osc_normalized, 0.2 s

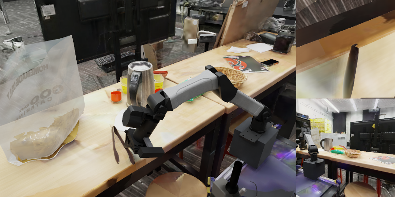R 293 520 32, 31 32 -90, 24 89 39, 3. Camera -287 938 679, 63 -58 -52, -68 -73 0

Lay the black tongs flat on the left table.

[-0.001, 0.000, 0.002, 0.000, 0.000, 0.000, 1.00]
